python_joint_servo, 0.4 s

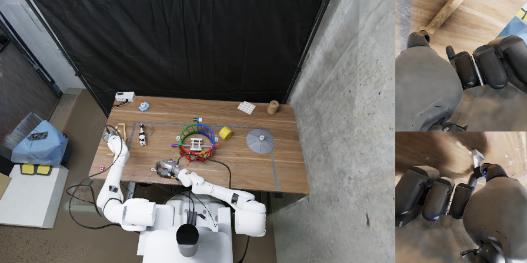R joints -32 -17 -76 -94 -23 -24 -1, 364 274 18, -14 48 -87, -96 -27 0, 11, tips -67 -153 227, -66 -171 227, -31 -138 134, -12 -143 127, 7 -146 125. L joints 44 46 11 -87 46 45 -36, 558 561 65, 0 -7 -100, 45 89 -6, 34, tips -54 149 220, -53 193 221, -18 147 127, 0 153 117, 17 159 112. Camera -125 -11 1378, 51 2 -86, 5 -100 1
right.servo_j([-0.564, -0.304, -1.323, -1.645, -0.407, -0.417, -0.011])
right.gripper.move(0.011)
right.move_thumb(-0.067, -0.153, 0.227)
right.move_index(-0.066, -0.171, 0.227)
right.move_middle(-0.031, -0.138, 0.134)
right.move_ring(-0.012, -0.143, 0.127)
right.move_little(0.007, -0.146, 0.125)
left.servo_j([0.773, 0.797, 0.191, -1.520, 0.800, 0.794, -0.629])
left.gripper.move(0.034)
left.move_thumb(-0.054, 0.149, 0.220)
left.move_index(-0.053, 0.193, 0.221)
left.move_middle(-0.018, 0.147, 0.127)
left.move_ring(0.000, 0.153, 0.117)
left.move_little(0.017, 0.159, 0.112)

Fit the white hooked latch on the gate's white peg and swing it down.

right.servo_j([-0.459, -0.404, -1.344, -1.867, -0.468, -0.525, 0.185])
right.gripper.move(0.000)
left.gripper.move(0.037)
left.move_index(-0.053, 0.192, 0.221)
